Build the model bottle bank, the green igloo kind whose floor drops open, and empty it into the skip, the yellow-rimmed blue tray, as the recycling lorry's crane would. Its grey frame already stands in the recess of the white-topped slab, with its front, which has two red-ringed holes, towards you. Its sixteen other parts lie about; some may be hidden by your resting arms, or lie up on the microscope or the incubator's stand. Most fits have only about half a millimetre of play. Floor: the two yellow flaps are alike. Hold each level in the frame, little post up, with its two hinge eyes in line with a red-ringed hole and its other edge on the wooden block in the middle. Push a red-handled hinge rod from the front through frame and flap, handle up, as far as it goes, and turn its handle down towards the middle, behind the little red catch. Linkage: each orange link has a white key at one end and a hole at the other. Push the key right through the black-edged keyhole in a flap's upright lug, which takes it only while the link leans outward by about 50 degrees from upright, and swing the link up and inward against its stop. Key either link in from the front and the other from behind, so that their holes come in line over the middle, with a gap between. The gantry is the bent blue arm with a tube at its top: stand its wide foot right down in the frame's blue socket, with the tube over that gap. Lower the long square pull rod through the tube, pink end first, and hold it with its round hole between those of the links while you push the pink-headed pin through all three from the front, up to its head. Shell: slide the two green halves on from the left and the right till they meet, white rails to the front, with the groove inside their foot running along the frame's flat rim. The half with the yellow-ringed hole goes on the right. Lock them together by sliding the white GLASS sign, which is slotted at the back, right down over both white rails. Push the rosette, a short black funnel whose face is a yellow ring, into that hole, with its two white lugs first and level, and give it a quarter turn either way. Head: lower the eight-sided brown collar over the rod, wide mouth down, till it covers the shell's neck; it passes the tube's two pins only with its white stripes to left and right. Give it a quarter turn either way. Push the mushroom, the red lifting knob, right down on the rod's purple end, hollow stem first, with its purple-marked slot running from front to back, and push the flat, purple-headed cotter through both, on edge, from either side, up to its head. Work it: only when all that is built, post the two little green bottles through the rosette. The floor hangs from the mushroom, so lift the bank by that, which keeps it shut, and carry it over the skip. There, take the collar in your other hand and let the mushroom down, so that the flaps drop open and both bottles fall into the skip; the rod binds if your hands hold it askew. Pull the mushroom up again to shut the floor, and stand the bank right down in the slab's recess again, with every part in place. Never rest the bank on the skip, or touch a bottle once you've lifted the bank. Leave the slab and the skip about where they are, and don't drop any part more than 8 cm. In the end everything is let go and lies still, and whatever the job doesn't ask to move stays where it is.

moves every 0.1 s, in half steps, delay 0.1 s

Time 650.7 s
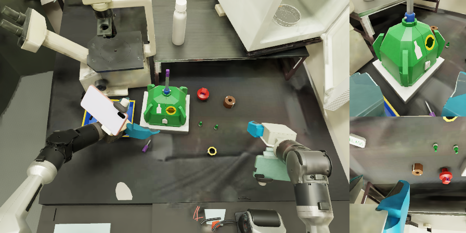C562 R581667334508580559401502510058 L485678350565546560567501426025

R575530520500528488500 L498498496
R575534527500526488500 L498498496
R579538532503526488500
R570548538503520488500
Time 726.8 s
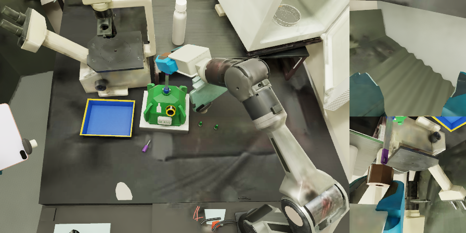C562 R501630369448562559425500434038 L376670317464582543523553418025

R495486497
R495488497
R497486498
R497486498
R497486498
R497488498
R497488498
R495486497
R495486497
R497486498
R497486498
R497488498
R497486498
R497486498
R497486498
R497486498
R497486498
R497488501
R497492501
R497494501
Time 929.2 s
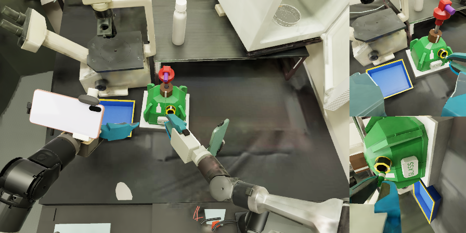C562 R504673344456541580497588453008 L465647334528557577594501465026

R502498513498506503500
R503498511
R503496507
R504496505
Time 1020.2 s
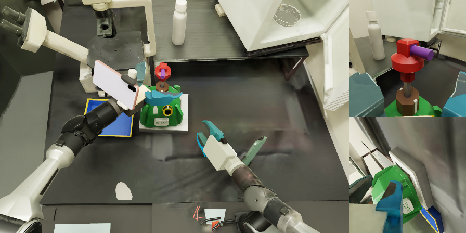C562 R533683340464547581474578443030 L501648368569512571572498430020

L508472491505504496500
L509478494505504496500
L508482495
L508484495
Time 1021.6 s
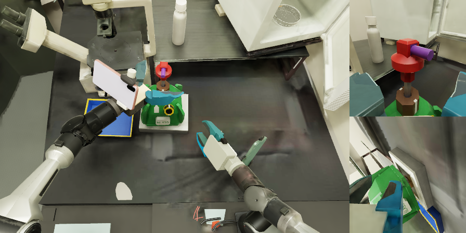C562 R533683340464547581474578443030 L502645367570510570571498430020

L503490499
L503492499
L503490499
L503492499
L503492499
L503492499
L503492499
L503492499
L503492499
L503492499
L503494499
L500494500
L500494500
L499494502
L499494502
L500494500
L499494502
L499494502
L500494500
L499494502
L499494502
L499494502
L499494502
L500494500
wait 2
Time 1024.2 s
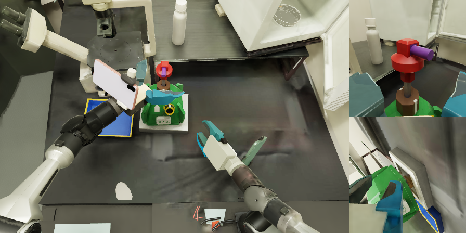C562 R533683340464547581474578443031 L502644367571509570571498429020

hold
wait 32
L495494492
L492488486503498499500
L487484483
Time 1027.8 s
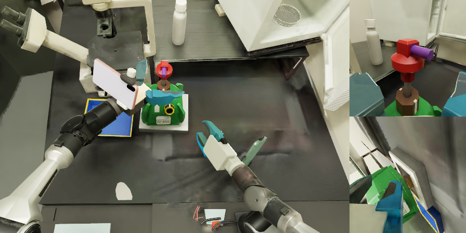C562 R533683340464547581474578443031 L502643366571508570570498429020

L484490481
L482498484498496499500
L479504485497494501500
L477508488497494501500
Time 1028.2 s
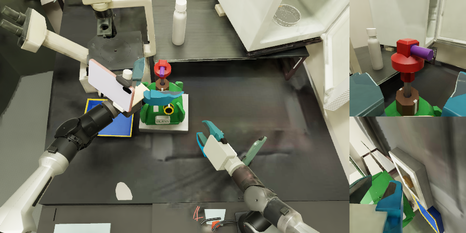C562 R533683340464547581474578443031 L501638363571505570571500429020

L475508491497494501500
L473510495497494501500
L473510495497492501500
L473512495497494501500
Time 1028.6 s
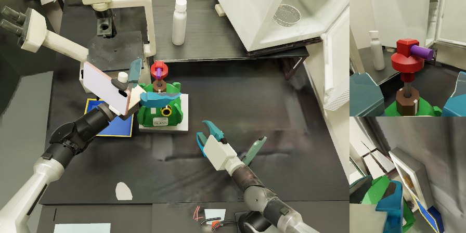C562 R533683340464547581474578443031 L499636360570504572572500430020

L472512497496494502500
L471512498496494500500
L472514497497494501500
L471514498497494501500
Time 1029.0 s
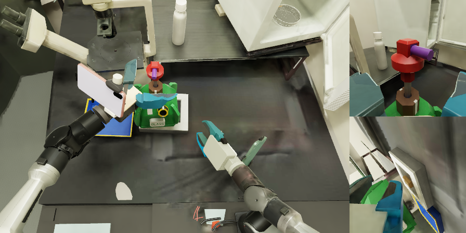C562 R533683340464547581474578443031 L495635359568504573573500432020

L472516499497494501500
L472514499497496501500
L472514499496496500500
L472516499
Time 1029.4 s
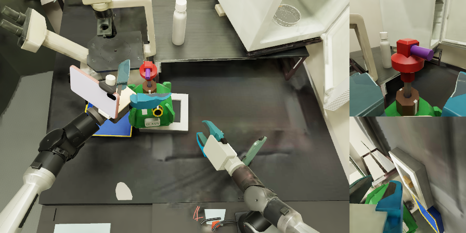C562 R533683340464547581474578443031 L491635359566504575575501434020

L472518499496496500500
L471520501494496501500
L470520503494494501500
L468520502496494500500
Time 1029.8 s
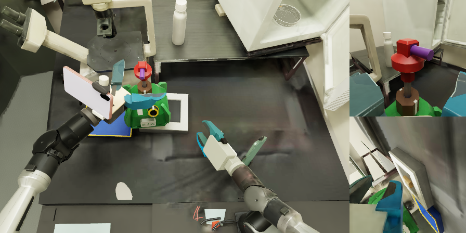C562 R533683340464547581474578443031 L487634358565504576576501435020

L467518503496494500500
L467520503496494500500
L467520503496494500500
L467520503496494500500
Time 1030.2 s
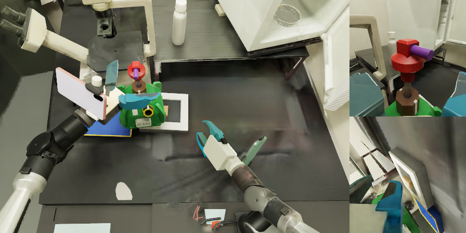C562 R533683340464547581474578443031 L483634358563504577577501437020

L472520504496496500500
L475520503496496500500
L476520504496496500500
L476520504494494499500
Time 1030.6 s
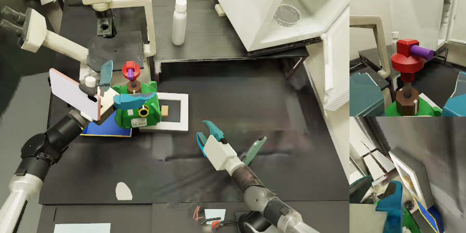C562 R533683340464547581474578443031 L479634358562503578578501438020

L475520503494494499500
L479520504494496499500
L485520505494496499500
L490520505496496500500
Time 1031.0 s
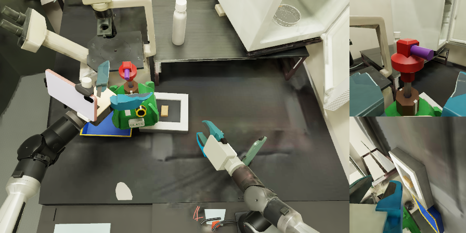C562 R533683340464547581474578443031 L477634358562504579579501438020

L489520507496496500500
L490520508496496500500
L490520508494496499500
L490520508494496499500
L490520508496496500500
L490520508496496500500
L490520508496496500500
L490520508494496499500
L490520508494496499500
L490518508496496500500
L490518508
L490518508
L490518508
L490516508496496500500
L490516508
L490516508
L490516508
L490516508
L490514508
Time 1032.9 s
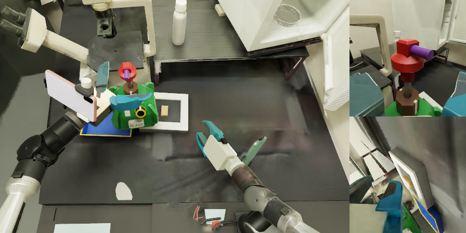C562 R533683340464547581474578443031 L477635358562504579579501438020

L491512506
L491510506
L494506506
L495506504
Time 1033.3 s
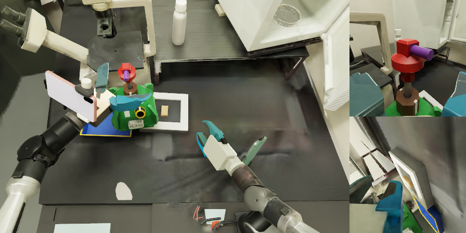C562 R533683340464547581474578443031 L477636358561505579579500439020

L497504505
L497504505
L497504505
L497504505
L497504505
L497504505
L497504505
L498504503
L498504503
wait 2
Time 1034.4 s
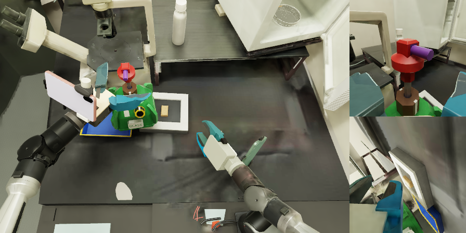C562 R533683340464547581474578443031 L476636358560505580580500440020

hold
L491502499
L482502498498498499500
L479502496
L479502496500498500500
L482500491
L482498491502500501500
